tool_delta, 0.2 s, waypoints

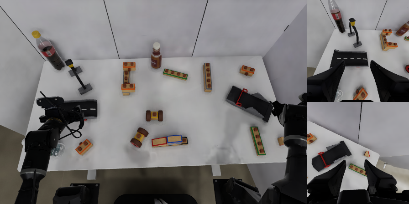R 502 680 249, 46 85 25, 46 1 -89, 51. L -324 671 290, -8 69 72, 99 0 10, 67. Camera 852, 0 90 43, 100 0 0

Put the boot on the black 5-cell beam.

R484533560486497522501 L500500500500500500501
